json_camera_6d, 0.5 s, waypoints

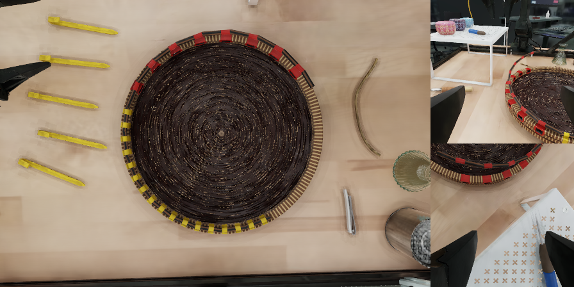R 150 -220 483, -33 14 93, -73 -67 -16, 55. L -225 -139 520, 98 -15 11, 15 99 -2, 80. Camera 701, 1 0 -100
{"right": {"position": [0.150, -0.220, 0.483], "rotation": [-0.604, 0.729, -0.322, -0.726, -0.670, -0.156], "gripper": 0.055}, "left": {"position": [-0.225, -0.139, 0.520], "rotation": [0.103, -0.040, -0.994, 0.152, 0.988, -0.024], "gripper": 0.080}}

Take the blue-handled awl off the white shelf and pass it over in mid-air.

{"right": {"position": [0.126, -0.282, 0.495], "rotation": [-0.490, 0.872, -0.003, -0.870, -0.489, -0.063], "gripper": 0.046}, "left": {"position": [-0.225, -0.139, 0.520], "rotation": [0.103, -0.040, -0.994, 0.153, 0.988, -0.024], "gripper": 0.080}}
